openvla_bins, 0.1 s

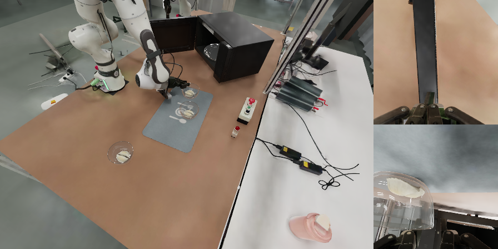R -1 -283 1085, 76 -12 64, -58 -57 58, 32. L -140 -793 1159, -6 59 80, -31 -77 55, 0. Camera 772, 6 -59 -80

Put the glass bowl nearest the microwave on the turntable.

128 128 128 128 128 128 93 128 128 128 128 128 128 1
